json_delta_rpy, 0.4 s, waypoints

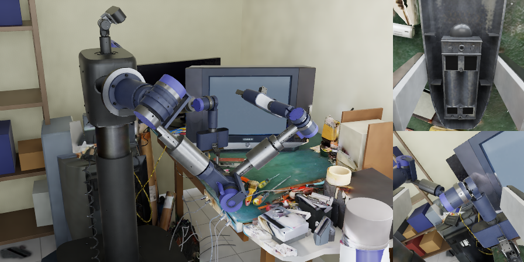R 440 -241 438, -11 99 -2, 85 8 -52, 70. L 411 6 43, 0 0 -100, -100 -2 0, 46. Camera -344 -1654 876, 35 87 -34, 93 -38 0

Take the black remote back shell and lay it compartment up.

{"left": {"position": {"x": 0.7, "y": 0.8, "z": 26.3}, "rotation": {"roll": 0.2, "pitch": 0.0, "yaw": -0.1}, "grip": 0.45}}
